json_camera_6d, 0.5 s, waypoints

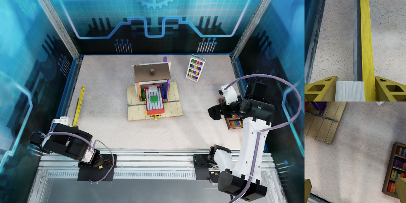R 313 23 768, -22 -6 97, 91 -37 18, 92. L -458 146 950, 3 -36 93, 100 2 -2, 38. Camera 942, -2 -48 -88
{"right": {"position": [0.313, 0.023, 0.768], "rotation": [-0.354, -0.926, -0.135, 0.909, -0.374, 0.183], "gripper": 0.092}, "left": {"position": [-0.458, 0.146, 0.950], "rotation": [0.011, -0.934, -0.358, 0.999, 0.021, -0.024], "gripper": 0.038}}

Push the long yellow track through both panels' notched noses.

{"right": {"position": [0.313, 0.024, 0.768], "rotation": [-0.354, -0.925, -0.135, 0.909, -0.374, 0.183], "gripper": 0.093}, "left": {"position": [-0.443, 0.106, 0.914], "rotation": [0.292, -0.747, -0.597, 0.956, 0.220, 0.192], "gripper": 0.000}}
